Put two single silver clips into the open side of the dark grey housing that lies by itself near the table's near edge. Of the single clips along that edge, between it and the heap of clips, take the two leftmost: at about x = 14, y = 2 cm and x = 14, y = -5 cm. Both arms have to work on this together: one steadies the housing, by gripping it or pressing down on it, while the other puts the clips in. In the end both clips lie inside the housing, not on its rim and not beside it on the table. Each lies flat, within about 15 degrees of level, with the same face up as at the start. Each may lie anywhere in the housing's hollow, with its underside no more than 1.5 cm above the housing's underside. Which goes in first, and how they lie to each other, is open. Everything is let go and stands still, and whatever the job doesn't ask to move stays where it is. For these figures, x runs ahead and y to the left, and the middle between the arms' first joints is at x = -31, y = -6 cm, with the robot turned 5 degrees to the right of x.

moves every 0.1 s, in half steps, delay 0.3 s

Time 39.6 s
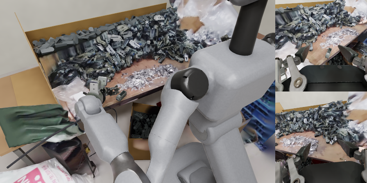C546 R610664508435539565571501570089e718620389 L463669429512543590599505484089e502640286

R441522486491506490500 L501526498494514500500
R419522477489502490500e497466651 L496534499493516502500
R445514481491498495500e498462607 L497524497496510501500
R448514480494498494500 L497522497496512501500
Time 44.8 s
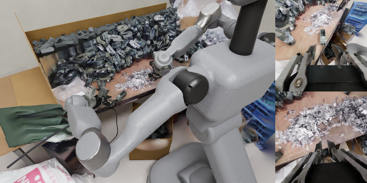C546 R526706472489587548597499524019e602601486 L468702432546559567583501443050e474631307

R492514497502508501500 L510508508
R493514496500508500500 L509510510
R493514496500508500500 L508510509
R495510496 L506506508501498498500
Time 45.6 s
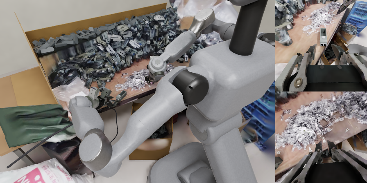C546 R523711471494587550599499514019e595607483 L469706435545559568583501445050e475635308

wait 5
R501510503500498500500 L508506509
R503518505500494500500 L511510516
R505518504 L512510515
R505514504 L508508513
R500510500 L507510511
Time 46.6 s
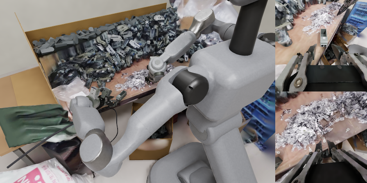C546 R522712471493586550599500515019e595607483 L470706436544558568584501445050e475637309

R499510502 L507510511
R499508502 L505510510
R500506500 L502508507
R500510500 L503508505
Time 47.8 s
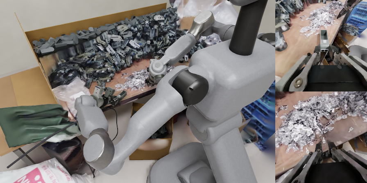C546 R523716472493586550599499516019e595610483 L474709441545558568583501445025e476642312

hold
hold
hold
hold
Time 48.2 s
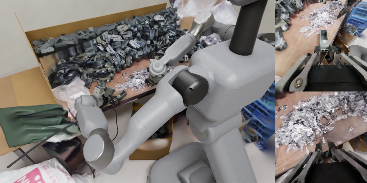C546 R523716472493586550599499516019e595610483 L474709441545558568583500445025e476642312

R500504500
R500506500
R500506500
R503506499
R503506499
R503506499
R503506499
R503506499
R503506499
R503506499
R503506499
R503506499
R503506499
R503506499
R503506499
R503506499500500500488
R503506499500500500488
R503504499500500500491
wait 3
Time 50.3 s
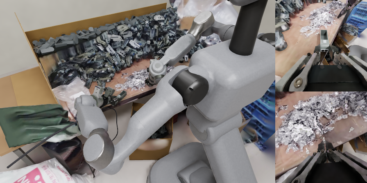C546 R523716472492586550599500516008e595610483 L474709441545558568583500445025e476642312

R495486496500486500500
R487472494499472502500
R479466493501464503500
R476468496503462505500
R475474494503460505500
R477478494503462503500
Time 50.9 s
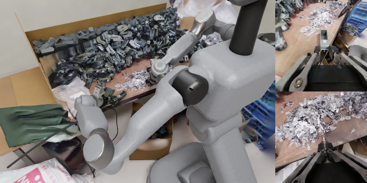C546 R521714470486587548596500529008e597608484 L474709441545558568583500445025e476642312

R475480494503462503500
R473482493503462503500
R474482495501462503500
R475482494501462503500e534492512
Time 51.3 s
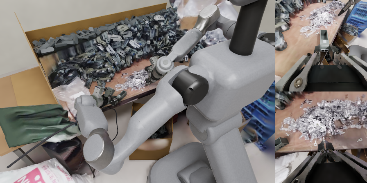C546 R515711468470586542584502554008e602603486 L474709441545558568583500445025e476642312

R473482497503462505500e534498512
R473488491501464504500
R476490490501464503500
R472486495503462503500
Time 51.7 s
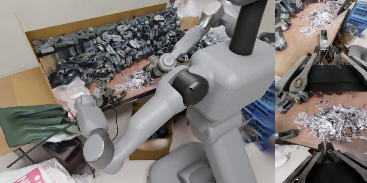C546 R509708466458584533565503576008e606599488 L474709441545558568583500445025e476642312

R471486499503462505500e521492505
R472486501503464505500e521496505
R471488499501464503500
R470490496503464503500
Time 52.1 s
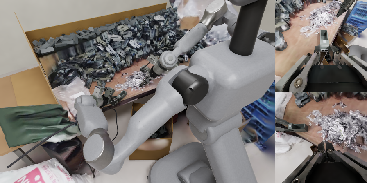C546 R504707461448583519541505591008e610597489 L474709441545558568583500445025e476642312

R468488502504464506500
R472490497503464503500e498492499
R471490499503464503500e492492497
R467488497503464505500
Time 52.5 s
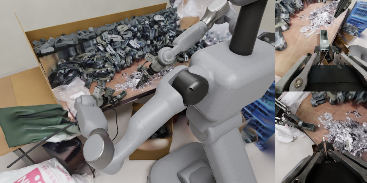C546 R498706458442582504514505599008e612596490 L474709441545558568583500445025e476642312

R469492498503462503500
R468492500503464503500
R466492499503464503500
R467492497503464505500
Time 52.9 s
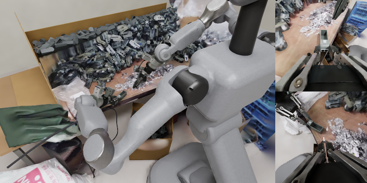C546 R493705455442580487485505599008e610594489 L474709441545558568583500445025e476642312

R465492499504464506500
R466494499505464504500e466516488
R465494497503462503500e466526488
R463494492500464506500
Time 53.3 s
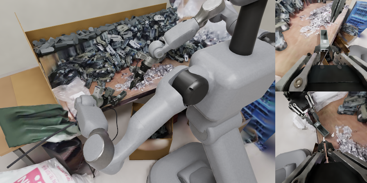C546 R488705452446579472459504591008e604593487 L474709441545558568583500445025e476642312

R472494497501480504500
R479498499501484503500
R480498495501478503500e478528490
R479500495503478503500e477534488
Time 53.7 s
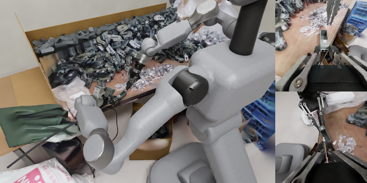C546 R483704450453578459437502577008e596596484 L474709441545558568583500445025e476642312

R479494495499488504500
R483496494499488504500
R484498497501486503500
R485500495501484503500
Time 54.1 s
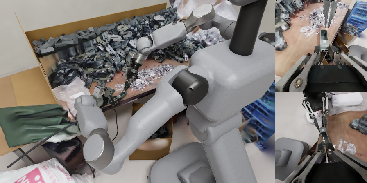C546 R480705448458578454426501568008e592600482 L474709441545558568583500445025e476642312

R485500493501482503500e492558491
R483498494499490504500
R482492492496498505500
R492492497
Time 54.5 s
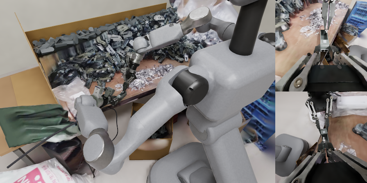C546 R479706447464579450419500558008e588604480 L474709441545558568583500445025e476642312

R496492501
R496494501
R496494501
R497496501
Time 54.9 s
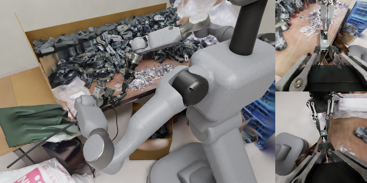C546 R477706446464578448417499556008e588610479 L474709441545558568583500445025e476642312

R497496501
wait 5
R496510499
R494520500500498500500
R496520494e506574487
R494514487494502500500
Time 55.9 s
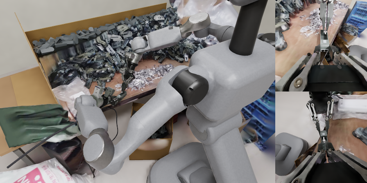C546 R477705446464578449417498555008e588611479 L474709441545558568583500445025e476642312

R495512490
R499518496
R501512492
R500512494
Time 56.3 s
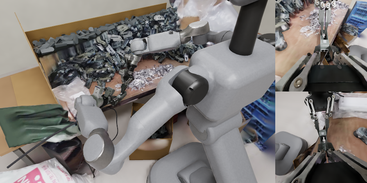C546 R476708446465578449416497554008e589621477 L474709441545558568583500445025e476642312

R499514496
R500512494497502497505
R500508494497500497505
R499504496
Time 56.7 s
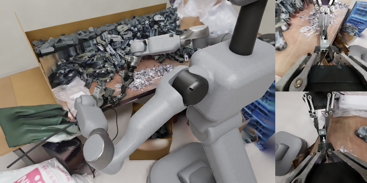C546 R476710446464578449416497554008e590626476 L474709441545558568583500445025e476642312

Re499494502
Re497492501
Re497492501
Re497492501
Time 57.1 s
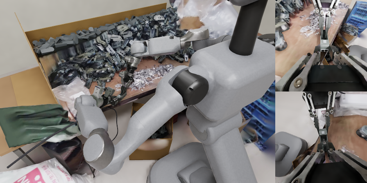C546 R476711445464578448416498555011e591629475 L474709441545558568583500445025e476642312

Re499490504
Re499490504
Re499490504
R503482503500500500500
R506464508
R512460515500514500500
R517470518501528498500e554462541
R526482511499534497500e562464542
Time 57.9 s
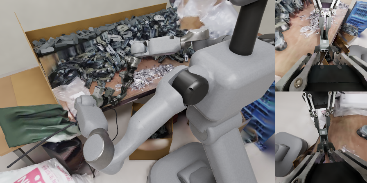C546 R476710445464578448417498555011e592629476 L474709441545558568583500445025e476642312

R533494513504534495500
R532496506501536496507
R528494499499536497507e555500519
R527494496497534497505e549498517
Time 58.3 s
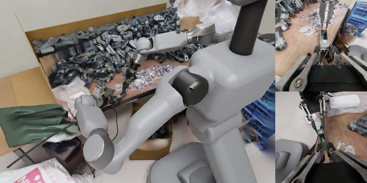C546 R479705450455578457430500572011e601624482 L474709441545558568583500445025e476642312

R530498504501534496500
R528496505499536497500
R530500498499534496500e523452518
R532500506502534494500e516454516
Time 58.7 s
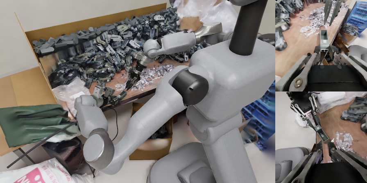C546 R483705452447579470453501588017e611624486 L474709441545558568583500445025e476642312

R529498508503534497500
R527500507501536496500
R528502497499536497500e512504502
R527500496499536497500e504498501
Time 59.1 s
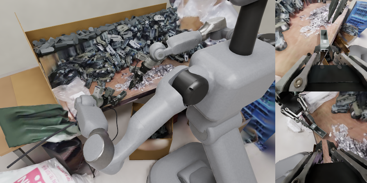C546 R488704454442580486479503598017e616620488 L474709441545558568583500445025e476642312

R527502501499536496500
R525500502499536497500
R522500497498536499500e485488499
R523502495499536497500e474474502
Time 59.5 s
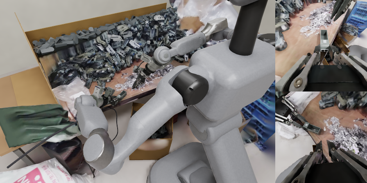C546 R493705457443582502508503600017e618621489 L474709441545558568583500445025e476642312

R524500504501534496500
R523502501501534496500
R523506499499536497500e466482495
R521506494497536497500e457468496
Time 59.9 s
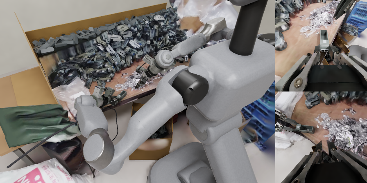C546 R498706458447583517535503594017e615620488 L474709441545558568583500445025e476642312

R523502508501536496500
R519502506501536496500
R520508503499536496500e455482489
R509506497498522499500e461460495
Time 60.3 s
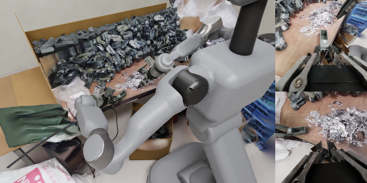C546 R503707460456585530560503580017e609618487 L474709441545558568583500445025e476642312

R508502509504518499500
R513504511503522499500
R512508502499522497500e465472490
R507506498499512497500e468456494
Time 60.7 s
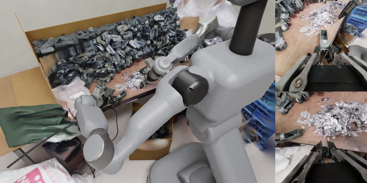C546 R507708460465585538576502565017e602615485 L474709441545558568583500445025e476642312

R499498508504512499500
R506506508503520499500
R508512503501522498500e465480484
R504510499499516497500e468472487
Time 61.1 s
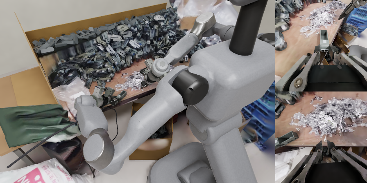C546 R509710461471586542583501555017e597611483 L474709441545558568583500445025e476642312

R497498508502506501500
R498496506
hold
hold
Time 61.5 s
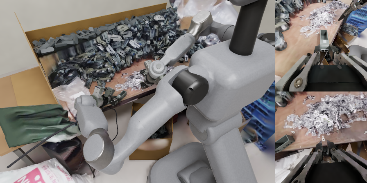C546 R511711461478586545590500544017e591609481 L474709441545558568583500445025e476642312

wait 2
R497508503500494500500
R496516505500490500500
R500518506501492498500
R503518505
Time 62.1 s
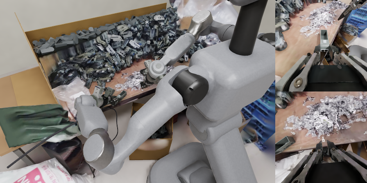C546 R510711462477586545590500544017e591608481 L474709441545558568583500445025e476642312

R499518502
R500516500e493498496
R501516496e491498495
R500512500
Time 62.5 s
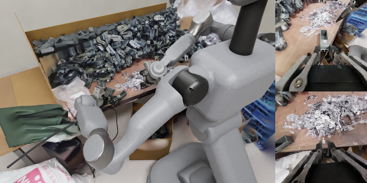C546 R510714463476586545588500548017e592609481 L474709441545558568583500445025e476642312

R499508502500500500489
R500506500500500500489
R503504499500500500492
hold
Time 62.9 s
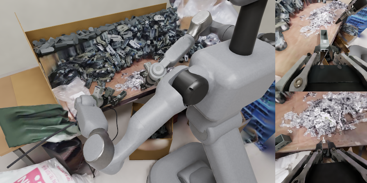C546 R510716463476586545587500548016e591609481 L474709441545558568583500445025e476642312

R501504496
R501504498
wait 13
R499490497500486500500
R495476496500472500500
R492470499502464501500
R486470504501464503500
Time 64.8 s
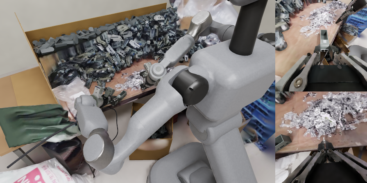C546 R509716463475586544587500550008e592608481 L474709441545558568583500445025e476642312

R486476504501464503500
R484476505501462503500e540486518
R484478503502462501500e540492518
R483480501501464503500
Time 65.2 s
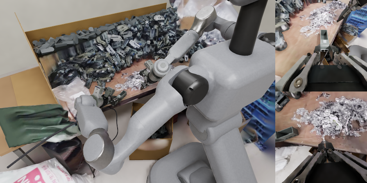C546 R507713461464586536572501570008e597603484 L474709441545558568583500445025e476642312

R480482497501464503500
R480482504502464501500
R479482506502464501500e527490509
R478482509503464503500e528498510
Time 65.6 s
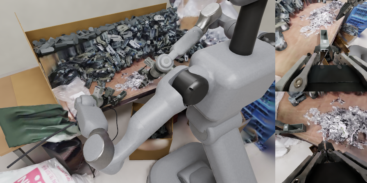C546 R503710460454585525549501587008e604601487 L474709441545558568583500445025e476642312

R475486504501466504500
R478490501501464503500
R477488507502464501500
R478488509504464501500
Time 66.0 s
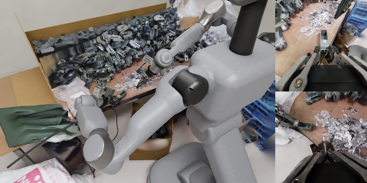C546 R499707459448585511523501597008e608598489 L474709441545558568583500445025e476642312

R474488508504464501500
R475490504502464501500
R473488506503464503500
R474490508503466503500
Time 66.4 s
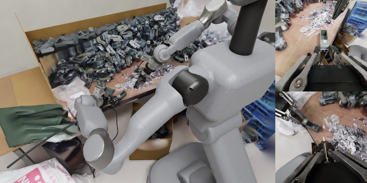C546 R495706457446584496496502600008e608595489 L474709441545558568583500445025e476642312

R475492506504466501500
R473492506504464501500
R472492503503464503500
R471492505503464503500
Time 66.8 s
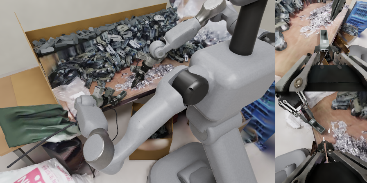C546 R491705455448583482469501595008e604591487 L474709441545558568583500445025e476642312

R472494503503464503500
R470494502503464503500e467526487
R474498502504468501500e472536489
R474498495499474502500
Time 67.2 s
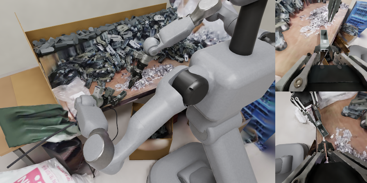C546 R486705453454583468444501583008e597590484 L474709441545558568583500445025e476642312

R477496494499476504500
R480500497501478503500
R484504497502480501500e485548493
R482502490499480502500e495574496
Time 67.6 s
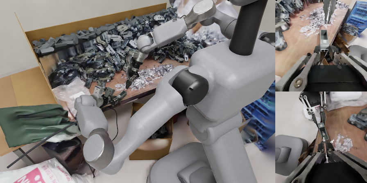C546 R483704452462583459427499568008e591595481 L474709441545558568583500445025e476642312

R482496490497486503500
R484494492495496503500
R489492494
R494494498
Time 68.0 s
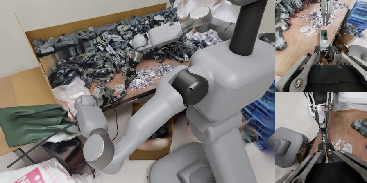C546 R481706452469584455417498555008e588603480 L474709441545558568583500445025e476642312

R497496501
R497496501
R497498501
hold
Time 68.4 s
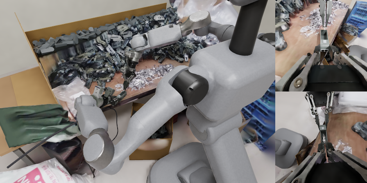C546 R480705451468583453416499555008e588608479 L474709441545558568583500445025e476642312

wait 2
R498506499
R498514499
R498518493
R499514491
R499512491e500506500
R499514496e501508498
R500512494e500504500
